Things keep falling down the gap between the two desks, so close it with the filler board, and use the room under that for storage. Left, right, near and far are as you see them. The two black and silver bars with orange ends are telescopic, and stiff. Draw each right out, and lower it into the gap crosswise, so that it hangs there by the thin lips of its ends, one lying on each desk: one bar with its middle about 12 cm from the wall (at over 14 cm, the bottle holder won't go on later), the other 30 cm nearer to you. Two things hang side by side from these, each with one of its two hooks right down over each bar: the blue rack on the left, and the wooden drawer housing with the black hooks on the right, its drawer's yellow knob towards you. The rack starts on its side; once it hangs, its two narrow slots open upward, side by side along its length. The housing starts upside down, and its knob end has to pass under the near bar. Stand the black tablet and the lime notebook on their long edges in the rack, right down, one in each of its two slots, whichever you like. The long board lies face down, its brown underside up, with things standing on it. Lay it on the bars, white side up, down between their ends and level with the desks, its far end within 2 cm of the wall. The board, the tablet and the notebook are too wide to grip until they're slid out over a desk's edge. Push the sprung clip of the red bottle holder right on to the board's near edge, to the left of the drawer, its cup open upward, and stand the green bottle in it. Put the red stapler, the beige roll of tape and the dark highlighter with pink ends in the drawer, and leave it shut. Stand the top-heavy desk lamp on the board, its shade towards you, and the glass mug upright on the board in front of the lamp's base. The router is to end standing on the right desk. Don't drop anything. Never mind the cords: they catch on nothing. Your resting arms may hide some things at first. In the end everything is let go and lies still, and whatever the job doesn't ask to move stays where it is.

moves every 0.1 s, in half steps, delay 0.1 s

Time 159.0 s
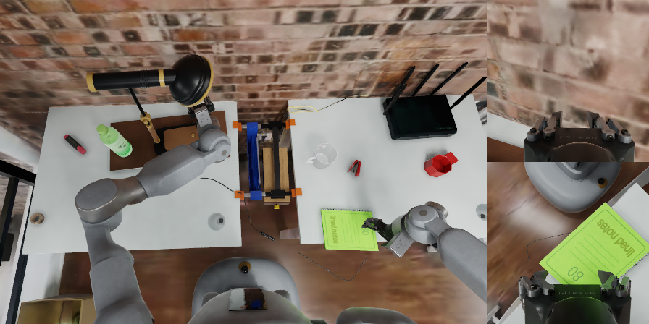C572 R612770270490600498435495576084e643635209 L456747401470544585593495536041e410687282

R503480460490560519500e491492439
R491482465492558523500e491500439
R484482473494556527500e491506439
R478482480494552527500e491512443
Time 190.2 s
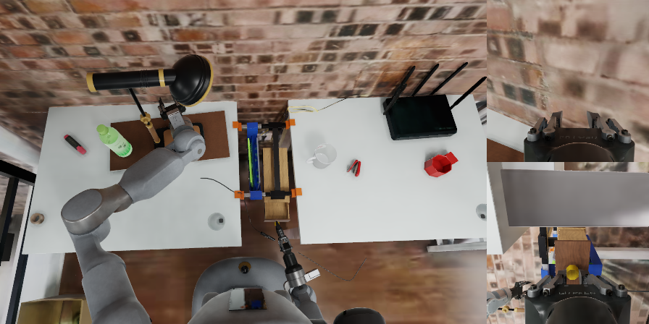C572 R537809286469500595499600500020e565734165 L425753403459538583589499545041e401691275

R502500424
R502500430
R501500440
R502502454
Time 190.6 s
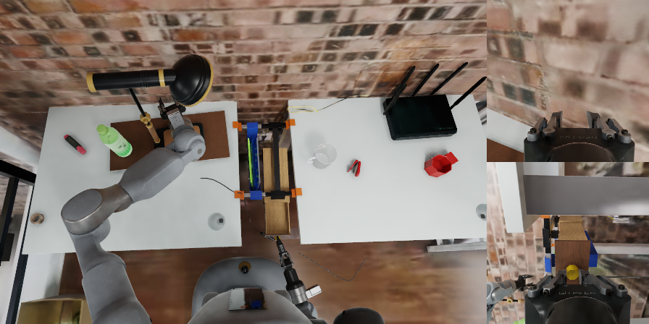C572 R537809274469500595499600500020e565730160 L425753403459538583589499545041e401691275

R502500474
R501500492
R502500498500498500523
R502500498500498500523
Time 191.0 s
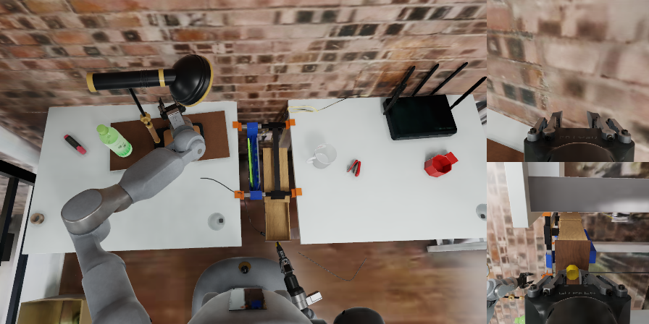C572 R537809270469500595499600500021e565729158 L425753403459538583589499545041e401691275

R502500500500500498519
R502500500500500498506
hold
hold
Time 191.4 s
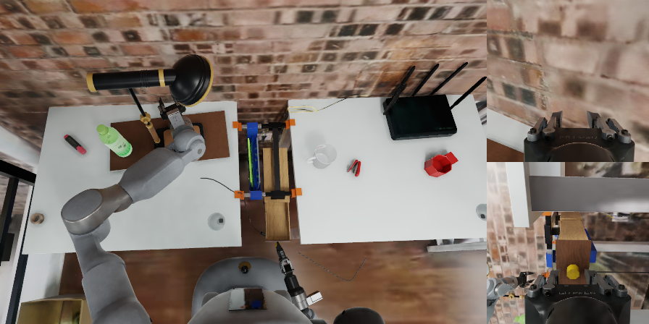C572 R537809270468500595499600500041e566729158 L425753403459538583589499545041e401691275

hold
R505502488
R508502477
R508502473
R506502479
R505500484
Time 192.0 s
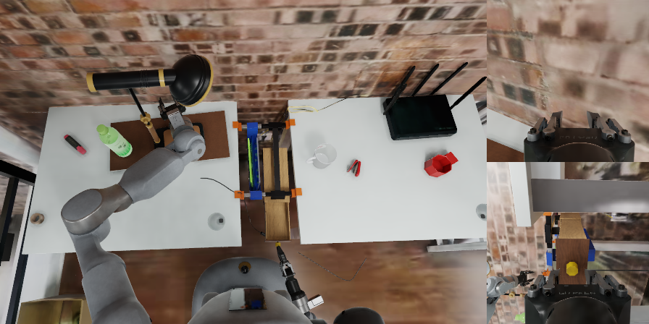C572 R538809266468500595499600500041e566728157 L425753403459538583589499545041e401691275

R507500485
R507500483
R507500483
R505500488
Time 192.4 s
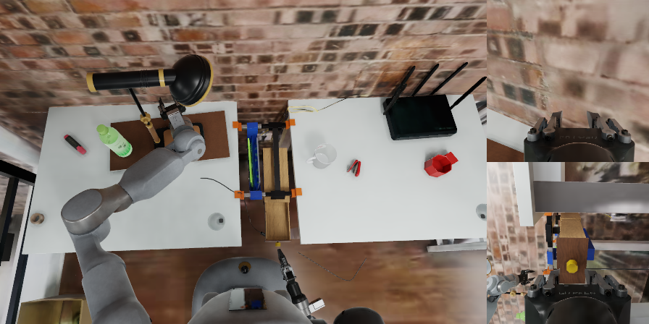C572 R539809262468500595499600500041e567727156 L425753403459538583589499545041e401691275

R503502494
hold
hold
hold
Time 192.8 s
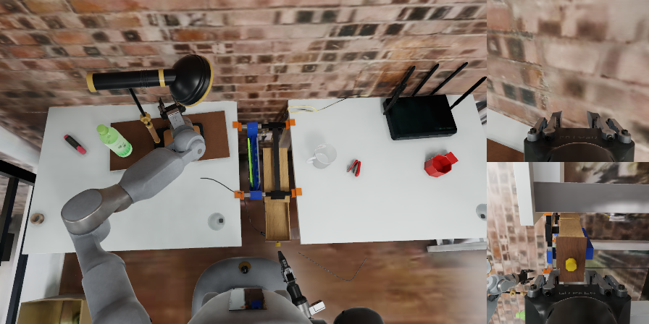C572 R539809261468500595499600500041e567726155 L425753403459538583589499545041e401691275

hold
L520494478498500502500
L541488457498498506500
L560486451499502508500
L549492466
L537490459500502502500
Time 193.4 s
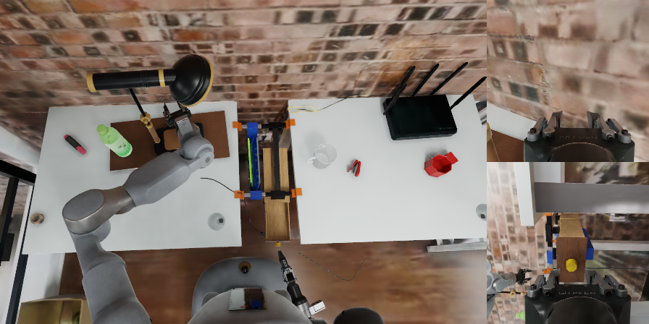C572 R539809261468500595499600500041e567726155 L432751395456538582589504546041e401691275

L532488445500500504500
L539490437498502504500
L530496453
L514496451502504500500
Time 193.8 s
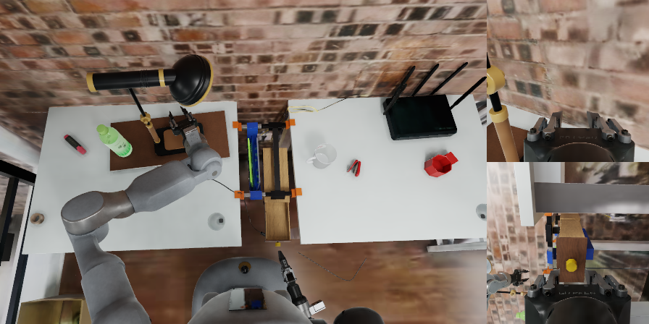C572 R539809261468500595499600500041e567726155 L437749385455537581588506546041e400691274

L499494436504504500500
L500498424502504498500
L508498449
L494498452504504496500
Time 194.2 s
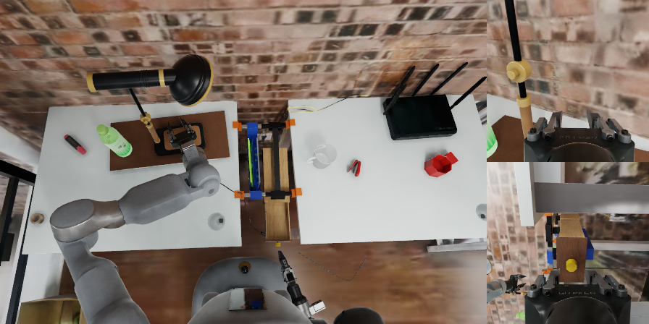C572 R539809261468500595499600500041e567726155 L437747373456535583589505545041e393690269

L473498444507504493500
L466504433505504494500
L484502453502504496500
L481502459503506494500
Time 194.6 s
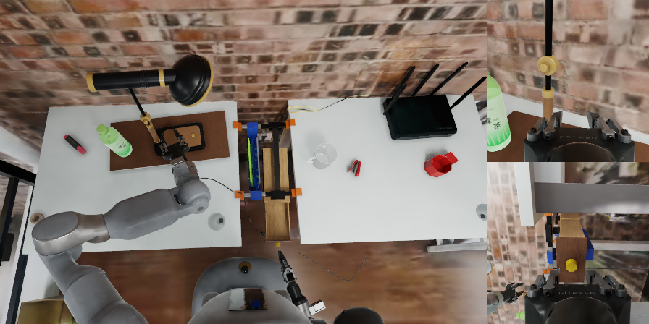C572 R539809261468500595499600500041e567726155 L431747362459533585590500543041e385688260

L464500455507506491500
L449508442505504492500
L473504460503504492500
L467504465503504492500e467490440
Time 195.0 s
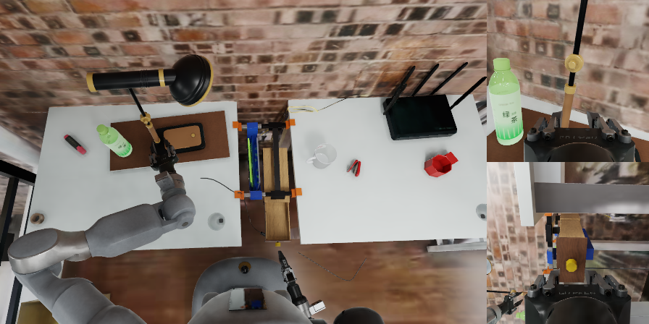C572 R539809261468500595499600500041e567726155 L424746354463531588591493540041e376685249

L457502461505506490500e460484427
L440506453505504490500
L463500469505502494500
L461504469503502494500
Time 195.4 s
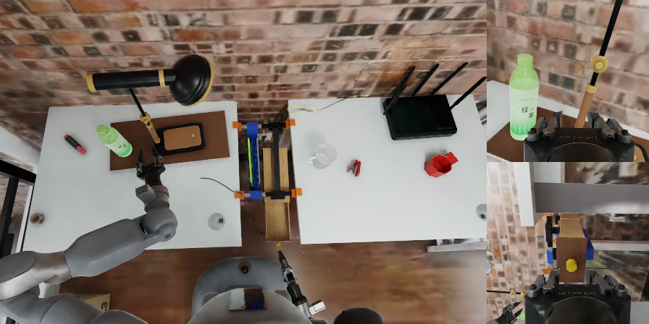C572 R539809261468500595499600500041e567726155 L414747346468530590592486537041e369680235

L455506466505504490500
L434510457503500490500
L460508471502502494500
L456508478502500494500
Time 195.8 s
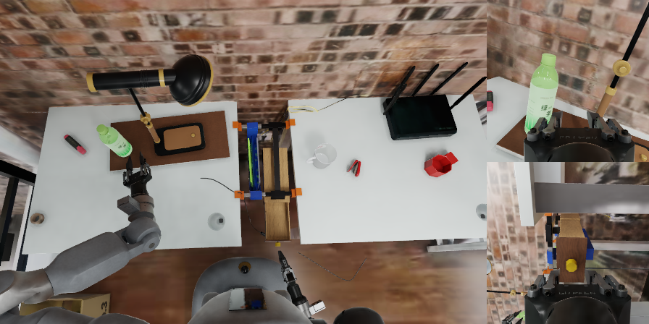C572 R539809261468500595499600500041e567726155 L405747340472528592591478535041e364674225

L444512474501500492500
L427514470501498492500
L450512478
L449514484498498496500
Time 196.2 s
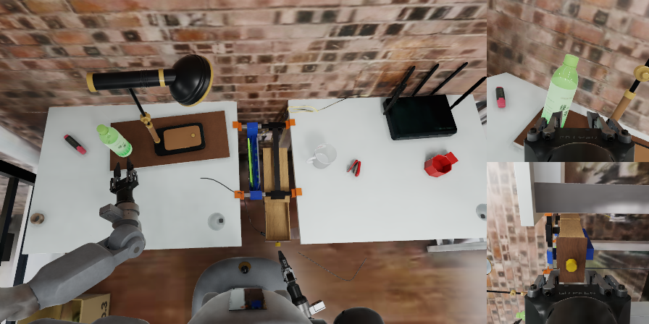C572 R539809261468500595499600500041e567726155 L393749335473529592590472535041e362667216

L439518487495496492500
L420518484496494494500
L449512490
L446516496494494498500
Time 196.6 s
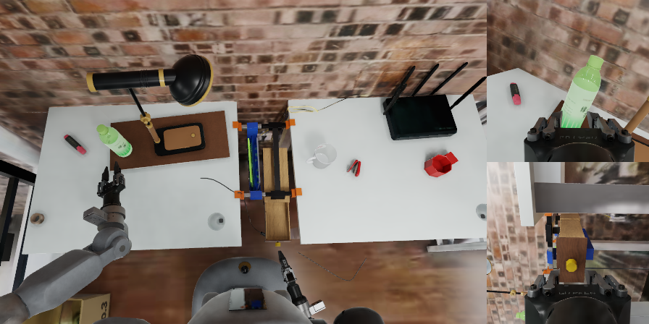C572 R539809261468500595499600500041e567726155 L381752332473532591587469537041e362663211

L440526503488490495500
L427522510488488497500
L449510510494492498500
L449516516490492501500
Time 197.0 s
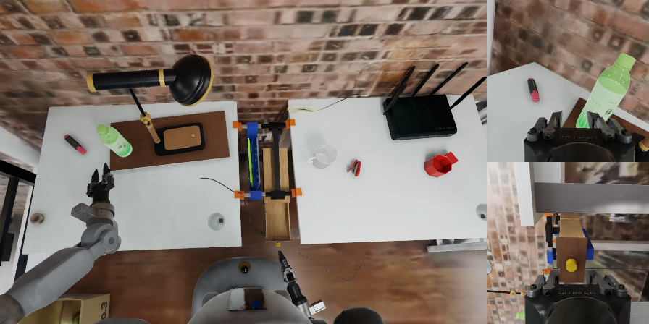C572 R539809261468500595499600500041e567726155 L372757332469540586584469545041e362662210

L444526525484488499500
L436524531484484499500
L460512521490490501500
L462516527486490501500
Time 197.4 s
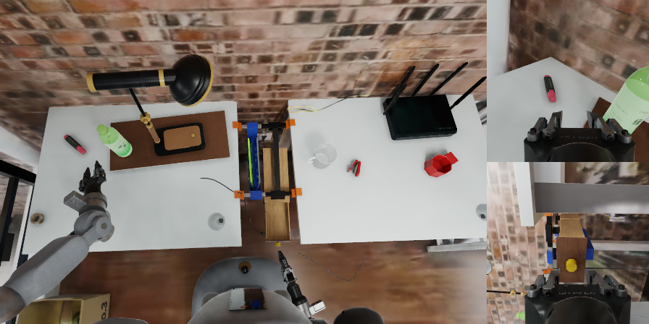C572 R539809261468500595499600500041e567726155 L361762336462549579580474554041e362664213

L455530536480486502500
L451520544482486501500
L449524542480484502500
L451524544480484504500
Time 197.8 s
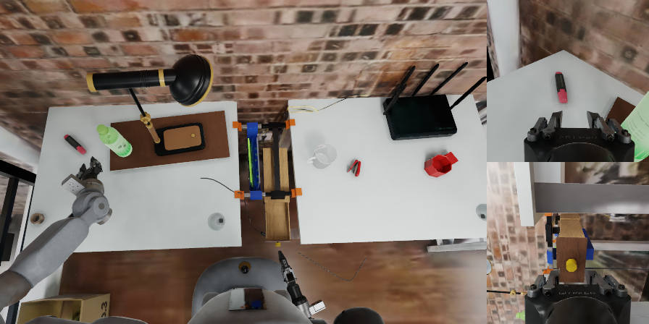C572 R539809261468500595499600500041e567726155 L353768342455560567574483565041e363668220

L461520541482486503500e516542551
L470510523490490503500e510530527
L475512518492492501500
L477518516488492501500
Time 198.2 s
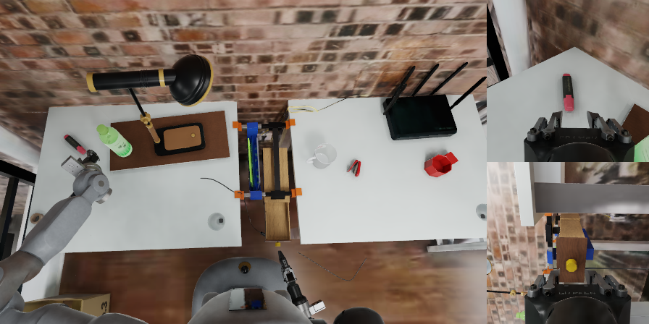C572 R539809261468500595499600500041e567726155 L347772348449566556569492572041e366675229

L480510524492492501500
L479506518494494500500
L483506511494496500500
L487504511494496502500
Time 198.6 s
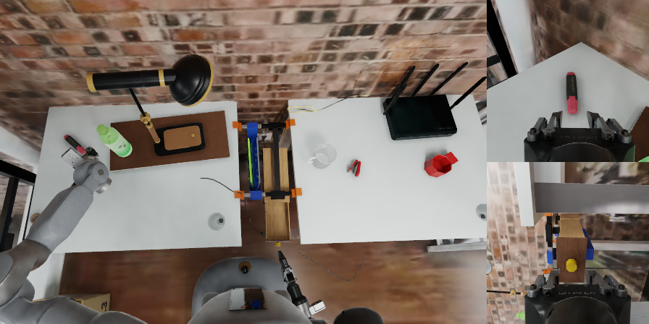C572 R539809261468500595499600500041e567726155 L343775351447569549566497575041e368678235

L489506513496496500500
L491506513496496500500
L487504511494494500500
L495502510
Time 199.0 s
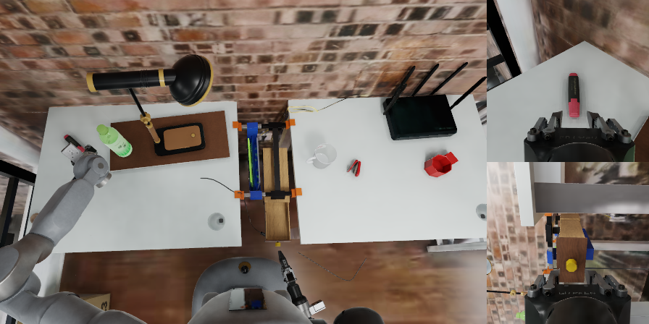C572 R539809261468500595499600500041e567726155 L341776353445570545564501577041e369680238

L497498506
hold
hold
hold
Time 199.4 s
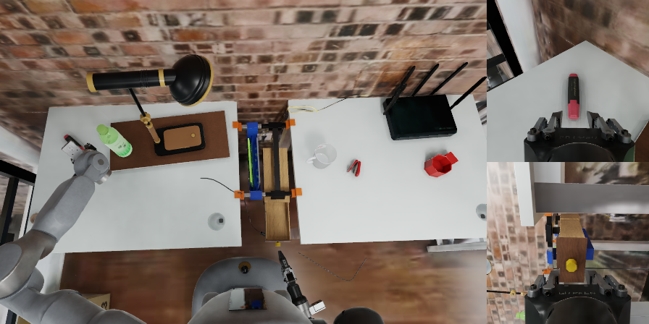C572 R539809261468500595499600500041e567726155 L341776354445571544563501578041e371681241

L498498500
L498496500
L485512511
L474528520
L471532516
L473530508
L476524506
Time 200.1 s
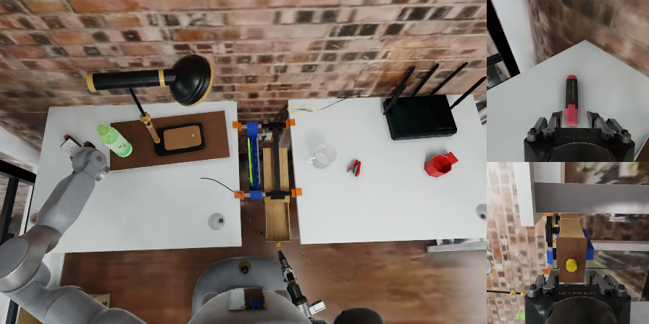C572 R539809261468500595499600500041e567726155 L337780358445571544563501578041e372683243

L482520505
L486516503
L490516503
L490516503
